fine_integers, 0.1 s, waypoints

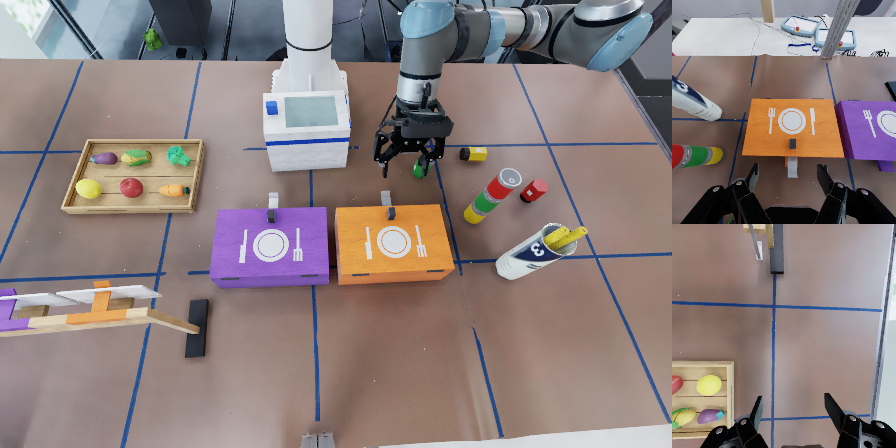R 422 -842 189, -6 -7 -100, 5 -100 7, 88. L 460 204 210, 42 2 -91, 0 -100 -2, 88. Camera 850 -8 793, -43 7 -90, 7 100 5
42242,-84213,18865,30676,663,-1015,8760,46049,20425,21004,-30485,146,-6710,8760

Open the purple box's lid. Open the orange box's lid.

42243,-84212,18866,30676,663,-1015,8760,45240,19001,21320,-30599,56,-6813,8760
